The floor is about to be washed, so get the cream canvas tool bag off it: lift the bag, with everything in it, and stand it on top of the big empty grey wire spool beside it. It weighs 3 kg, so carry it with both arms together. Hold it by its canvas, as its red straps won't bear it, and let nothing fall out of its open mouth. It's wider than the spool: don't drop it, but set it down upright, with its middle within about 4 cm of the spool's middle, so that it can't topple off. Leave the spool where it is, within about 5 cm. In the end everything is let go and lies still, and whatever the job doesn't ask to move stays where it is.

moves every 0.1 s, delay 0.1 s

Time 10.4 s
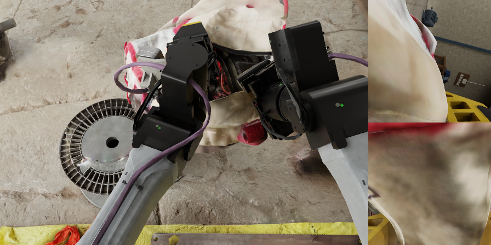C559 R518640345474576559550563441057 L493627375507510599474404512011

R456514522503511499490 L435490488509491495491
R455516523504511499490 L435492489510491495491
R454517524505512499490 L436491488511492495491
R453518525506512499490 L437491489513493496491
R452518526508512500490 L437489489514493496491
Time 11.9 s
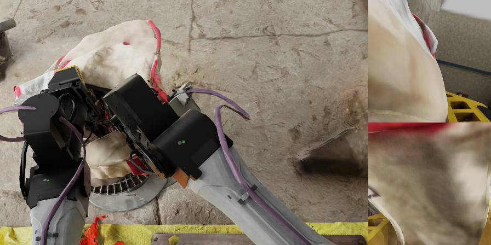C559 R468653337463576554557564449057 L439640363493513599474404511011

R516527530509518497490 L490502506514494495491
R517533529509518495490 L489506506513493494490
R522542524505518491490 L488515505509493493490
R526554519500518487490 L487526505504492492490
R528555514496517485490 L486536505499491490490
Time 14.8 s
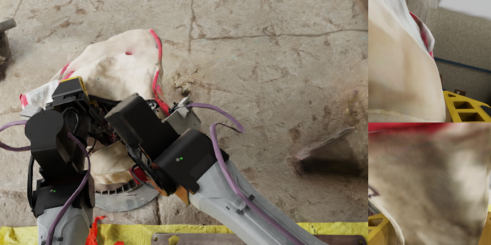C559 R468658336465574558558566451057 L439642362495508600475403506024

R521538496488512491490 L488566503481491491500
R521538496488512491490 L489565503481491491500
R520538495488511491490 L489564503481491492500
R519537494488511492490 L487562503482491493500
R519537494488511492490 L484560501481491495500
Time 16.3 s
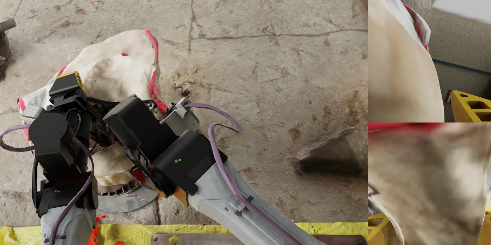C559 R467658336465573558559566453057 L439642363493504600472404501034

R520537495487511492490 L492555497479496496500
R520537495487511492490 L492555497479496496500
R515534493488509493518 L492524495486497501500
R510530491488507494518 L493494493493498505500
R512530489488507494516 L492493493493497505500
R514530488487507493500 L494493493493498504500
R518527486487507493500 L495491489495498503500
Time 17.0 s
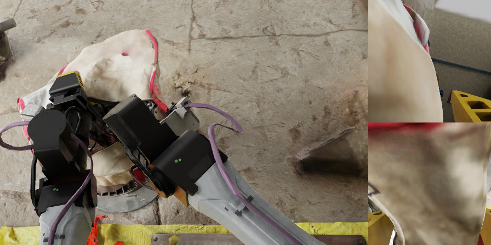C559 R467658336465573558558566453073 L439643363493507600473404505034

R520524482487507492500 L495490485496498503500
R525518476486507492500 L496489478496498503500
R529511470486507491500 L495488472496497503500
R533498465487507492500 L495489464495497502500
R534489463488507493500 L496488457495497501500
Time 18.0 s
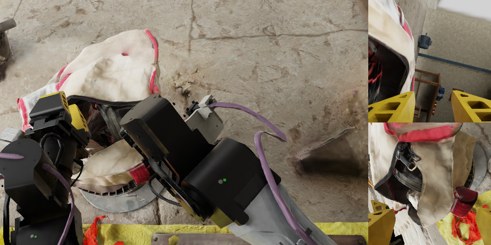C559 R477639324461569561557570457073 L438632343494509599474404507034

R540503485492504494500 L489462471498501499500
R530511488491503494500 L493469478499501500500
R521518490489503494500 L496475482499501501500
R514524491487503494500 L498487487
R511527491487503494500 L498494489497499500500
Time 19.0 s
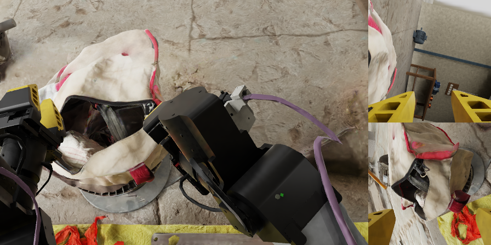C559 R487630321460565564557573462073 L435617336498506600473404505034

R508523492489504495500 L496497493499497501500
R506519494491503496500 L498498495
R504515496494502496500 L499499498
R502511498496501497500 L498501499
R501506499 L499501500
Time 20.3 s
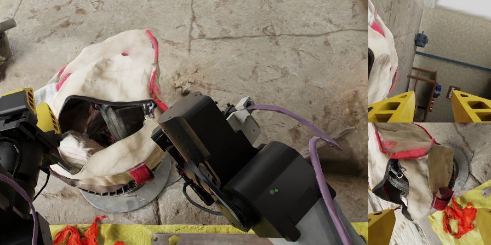C559 R489636319465573558558566452073 L434617334496508600474404506034

hold
hold
hold
hold
hold
hold
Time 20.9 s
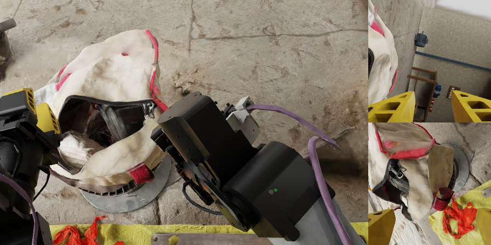C559 R489636319465573558558566452073 L434617334496508600474404506034

done
